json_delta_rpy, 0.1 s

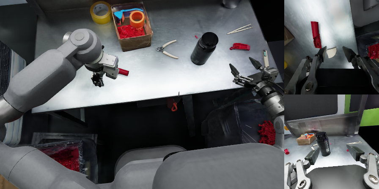R 421 -346 173, 94 23 -25, 23 -97 -1, 88. L 439 216 73, 4 -2 -100, -93 37 -5, 56. Camera 112 81 849, 30 -3 -95, -10 -100 0

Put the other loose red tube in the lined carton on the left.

{"left": {"position": {"x": 7.6, "y": -9.3, "z": 0.2}, "rotation": {"roll": 0.0, "pitch": 0.4, "yaw": 0.1}}}
